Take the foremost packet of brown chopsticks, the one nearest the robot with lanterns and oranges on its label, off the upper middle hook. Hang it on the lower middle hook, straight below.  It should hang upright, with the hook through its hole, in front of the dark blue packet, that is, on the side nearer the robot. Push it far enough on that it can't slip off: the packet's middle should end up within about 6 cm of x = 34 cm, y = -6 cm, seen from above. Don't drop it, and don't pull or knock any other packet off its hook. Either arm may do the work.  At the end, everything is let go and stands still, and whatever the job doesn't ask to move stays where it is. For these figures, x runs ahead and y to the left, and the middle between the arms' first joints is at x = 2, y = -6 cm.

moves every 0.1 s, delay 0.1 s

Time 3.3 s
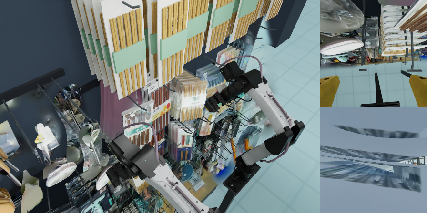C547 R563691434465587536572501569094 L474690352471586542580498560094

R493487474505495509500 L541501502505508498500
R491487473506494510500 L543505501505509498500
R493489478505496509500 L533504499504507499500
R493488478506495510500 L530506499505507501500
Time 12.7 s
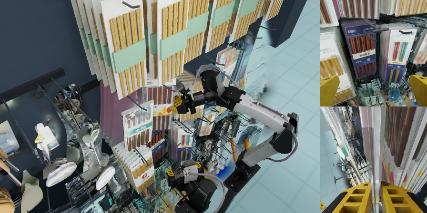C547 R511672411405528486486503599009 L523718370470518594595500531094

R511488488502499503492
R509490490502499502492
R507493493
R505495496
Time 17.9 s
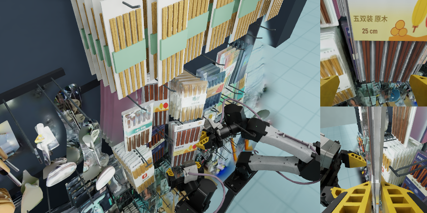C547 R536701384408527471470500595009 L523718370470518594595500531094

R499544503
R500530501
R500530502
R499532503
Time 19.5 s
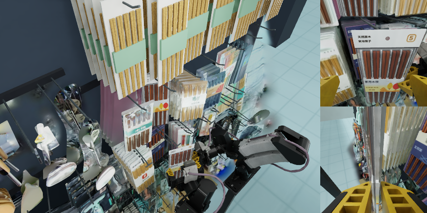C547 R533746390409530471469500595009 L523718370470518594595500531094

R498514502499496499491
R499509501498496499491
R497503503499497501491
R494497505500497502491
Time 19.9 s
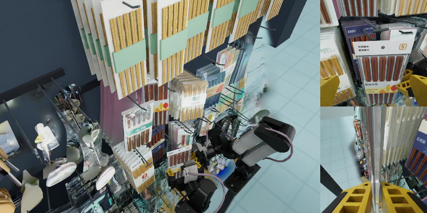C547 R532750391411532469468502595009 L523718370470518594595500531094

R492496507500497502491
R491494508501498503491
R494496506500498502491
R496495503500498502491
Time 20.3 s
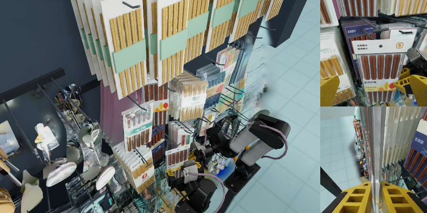C547 R531750392411532469468502595009 L523718370470518594595500531094

R496495503501498503491
R497496502500498502491
R497496502500498502491
R497495501500498502491
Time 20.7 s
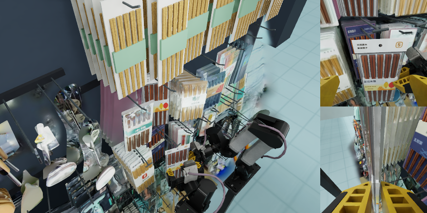C547 R530750393411532469468502595009 L523718370470518594595500531094

R497496501
R497496501500498502491
R498496501500498502491
R498496501
R497496502
R497495501500498502491
R497495501500498502491
R497495501500498502491
R497495502500498502491
R497496502500498502491
R498497501
hold
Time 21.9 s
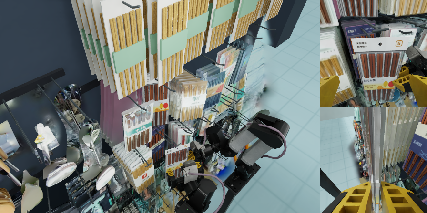C547 R530750393410531468467502594009 L523718370470518594595500531094

R499498501
R499498501
R499498501
R499498501
R499498501
R499498501
hold
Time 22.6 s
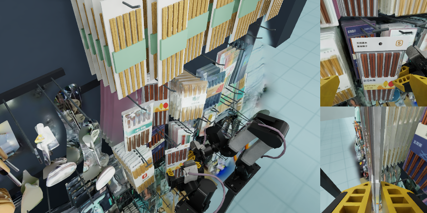C547 R530749393410531468467501594009 L523718370470518594595500531094

hold
hold
hold
R497501501
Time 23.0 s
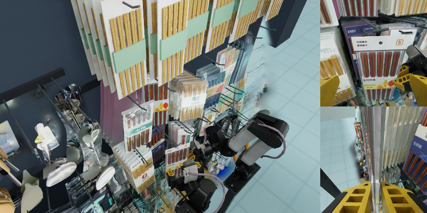C547 R530749393410530467466501594009 L523718370470518594595500531094

R495502503
R493502504
R493500504
R493500504
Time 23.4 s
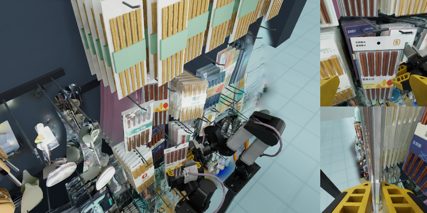C547 R528750394411531467466502594009 L523718370470518594595500531094

R494500504
R494500504
R495499504
R495499504501502501491
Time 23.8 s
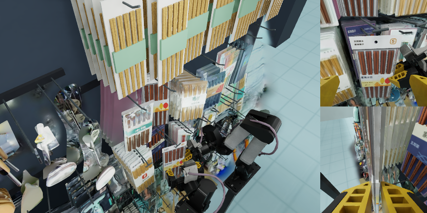C547 R526750396411531467466502594009 L523718370470518594595500531094

R495499505
R494502506500504500491
R493504506499506499491
R493505507499508498491
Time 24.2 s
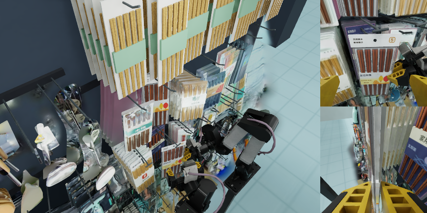C547 R525750397409529469467499594009 L523718370470518594595500531094

R493506508498509497491
R495506505498508498491
R495506506498508498491
R495507505497509497491
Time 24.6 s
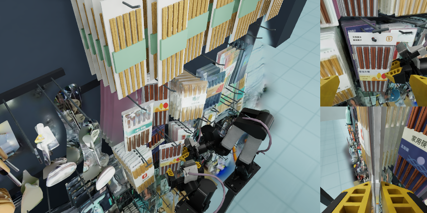C547 R522750399408528474473498596009 L523718370470518594595500531094

R497507504497507497491
R497506504498508497491
R496506505498508497491
R494505506498509498491
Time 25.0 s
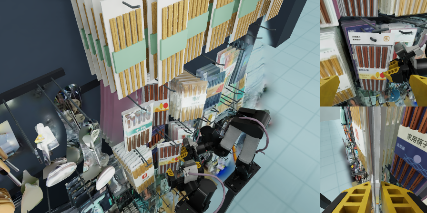C547 R521751400407529479477499597009 L523718370470518594595500531094

R494505508498510498491
R496504506498508498491
R498503505498507498491
R498502503499505499491
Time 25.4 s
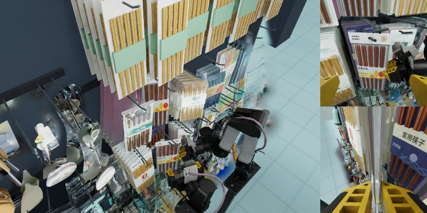C547 R520752402406530483482500598009 L523718370470518594595500531094

R499501502499504499491
R499502501499503499491
R499501501499503499491
R500501501499503499491
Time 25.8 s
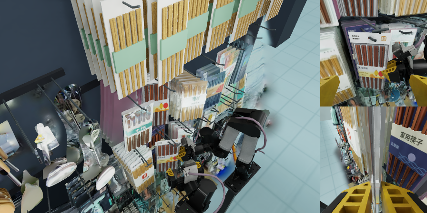C547 R519752402406530484483499599009 L523718370470518594595500531094

R500501501499503499491
R500501501499503499491
R500501501499503499491
R499501501499503499491
R500501501499503499491
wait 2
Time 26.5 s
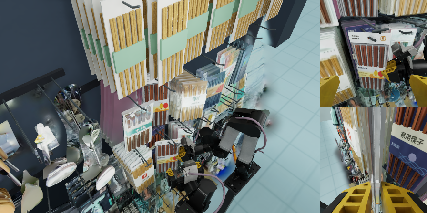C547 R519752402406530484484500599009 L523718370470518594595500531094

hold
hold
hold
hold
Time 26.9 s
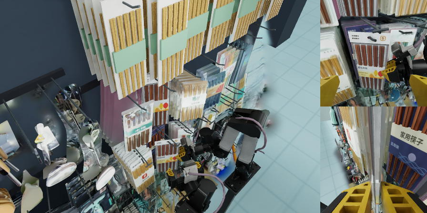C547 R519752402406530485485500599009 L523718370470518594595500531094

hold
hold
hold
R501501499
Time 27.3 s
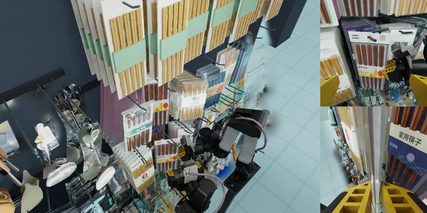C547 R519752402406531486486500599009 L523718370470518594595500531094

R502501499
R502501499
R501501499
R501501499500499500517
R501501499500499500517
R501501499500499500513
R501501498
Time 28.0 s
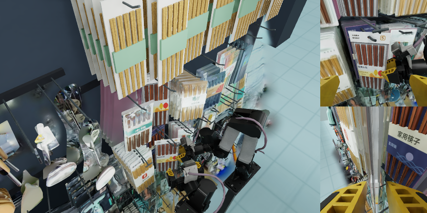C547 R519752402406531487487500599024 L523718370470518594595500531094

R501501498
R501501498
R505501499
R509501500
R515500499
R518497500
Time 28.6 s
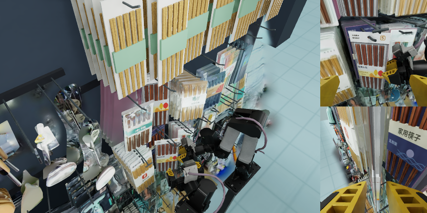C547 R521753403406531488488502599024 L523718370470518594595500531094

R518497498501497501500
R512498496501496501500
R510498495501495500500
R510499495501494499500
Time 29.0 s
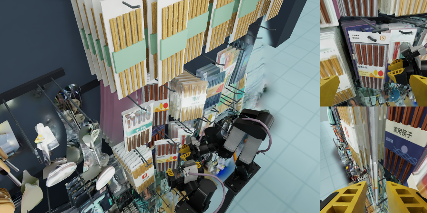C547 R526752403406532488489503599024 L523718370470518594595500531094

R510496495502494500500
R509495494503494500500
R509496494503494500500
R508496495503494501500
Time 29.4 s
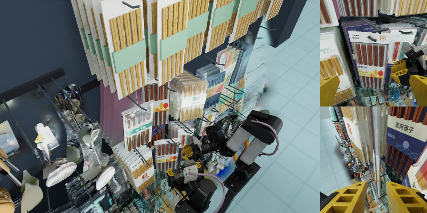C547 R529752403407534486486503599024 L523718370470518594595500531094

R506497496503495501500
R504498495502495501500
R502498496502496501500
R501499496501496501500
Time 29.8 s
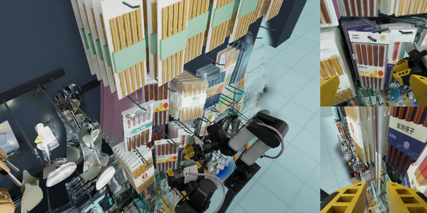C547 R530751403407535485485502599024 L523718370470518594595500531094

R501499497501497501500
R501499497501497501500
R501500497501497501500
R501500497501497501500
R501500497501497501500
R501500497501497501500
R501500497501497501500
R501500497501497501500
R501500497501497501500
R501500498
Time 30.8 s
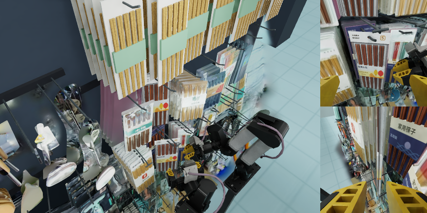C547 R530751402407534484483501599024 L523718370470518594595500531094

R501501498
R501501499
R501502499
R501502499
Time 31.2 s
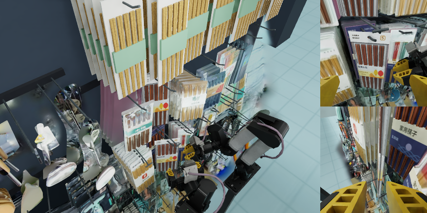C547 R530750402407533483482500598024 L523718370470518594595500531094

R501502499
R501502499
R501502499
R501502499
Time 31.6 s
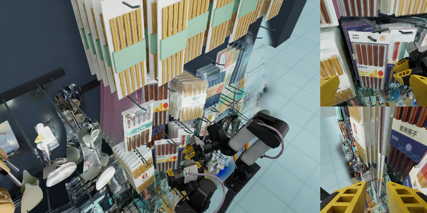C547 R530750402407533483482500598024 L523718370470518594595500531094

R501502499
hold
hold
hold
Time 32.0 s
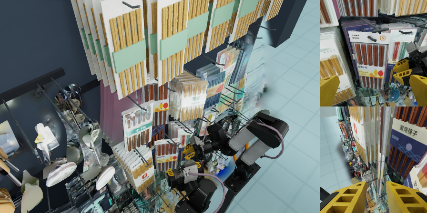C547 R530751402407533483482500598024 L523718370470518594595500531094

hold
hold
hold
hold
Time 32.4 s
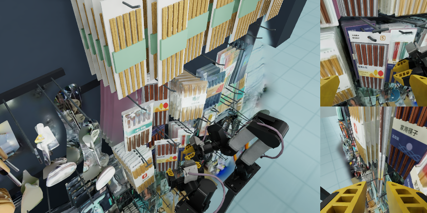C547 R530751402407534483482500598024 L523718370470518594595500531094

done
